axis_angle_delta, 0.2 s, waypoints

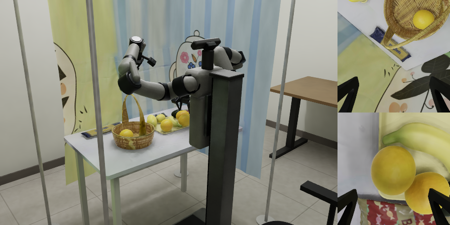R 348 -191 114, -1 0 -100, 100 8 -1, 89. L 362 189 422, 33 -1 -94, -64 73 -24, 89. Camera -1107 1167 826, 72 -60 -34, -64 -77 0

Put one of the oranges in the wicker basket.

right position: 0.1 0.0 0.0; rotation: 0.04 -0.75 0.67 0.6
left position: -0.1 0.2 0.0; rotation: 0.76 0.63 -0.17 0.3
